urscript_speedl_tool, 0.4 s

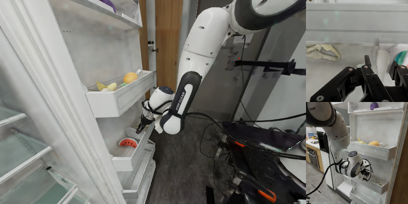R -104 443 477, -46 86 21, -34 4 -94, 31. Camera 521, -1 45 89, 100 3 0

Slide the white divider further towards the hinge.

speedl(in_tool([0.000, 0.000, 0.000, 0.00, 0.00, 0.00]), a=5)
rq_move(166)
